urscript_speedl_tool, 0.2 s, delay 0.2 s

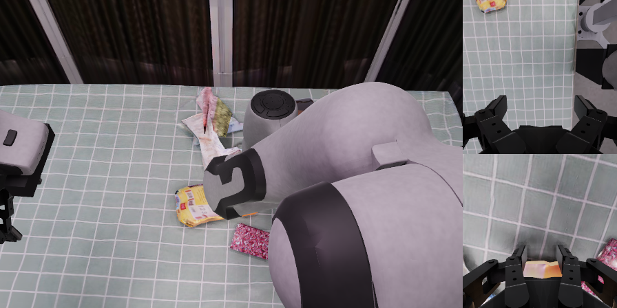R 62 866 403, -1 100 0, 19 0 -98, 40. L -308 597 256, -1 100 -5, -7 -5 -100, 85. Camera 887, 0 86 50, 100 0 0

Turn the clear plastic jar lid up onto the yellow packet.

speedl(in_tool([0.002, 0.002, -0.001, 0.00, 0.00, 0.00]), a=5) # right
rq_move(134) # right
speedl(in_tool([0.000, 0.000, 0.000, 0.00, 0.00, 0.00]), a=5) # left
rq_move(0) # left
